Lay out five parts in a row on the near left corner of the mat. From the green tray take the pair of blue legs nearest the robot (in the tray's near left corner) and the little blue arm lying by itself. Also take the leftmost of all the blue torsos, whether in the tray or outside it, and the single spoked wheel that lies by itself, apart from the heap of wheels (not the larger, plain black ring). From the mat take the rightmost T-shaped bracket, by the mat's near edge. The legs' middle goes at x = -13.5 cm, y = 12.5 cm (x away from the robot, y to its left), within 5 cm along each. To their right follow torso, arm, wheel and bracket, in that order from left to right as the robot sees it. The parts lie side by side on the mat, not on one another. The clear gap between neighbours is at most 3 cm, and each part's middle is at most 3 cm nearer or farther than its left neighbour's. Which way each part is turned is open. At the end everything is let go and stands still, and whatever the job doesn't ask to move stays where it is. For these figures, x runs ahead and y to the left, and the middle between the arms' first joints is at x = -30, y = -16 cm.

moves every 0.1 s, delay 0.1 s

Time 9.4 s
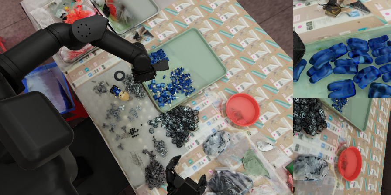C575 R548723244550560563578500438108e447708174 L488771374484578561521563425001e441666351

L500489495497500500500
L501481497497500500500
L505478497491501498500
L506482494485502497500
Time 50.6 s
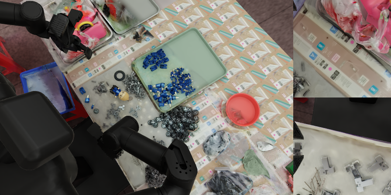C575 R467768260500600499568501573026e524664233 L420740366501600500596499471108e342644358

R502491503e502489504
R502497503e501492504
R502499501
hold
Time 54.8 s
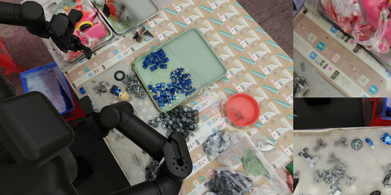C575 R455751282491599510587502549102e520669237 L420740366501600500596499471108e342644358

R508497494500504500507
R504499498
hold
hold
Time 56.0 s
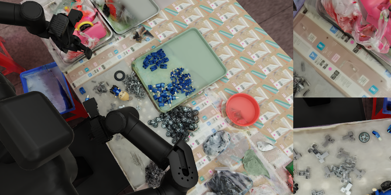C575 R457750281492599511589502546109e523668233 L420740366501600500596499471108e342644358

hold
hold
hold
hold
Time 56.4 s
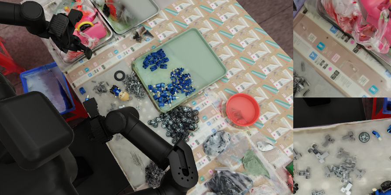C575 R457750281492599511589502546109e523668233 L420740366501600500596499471108e342644358

done
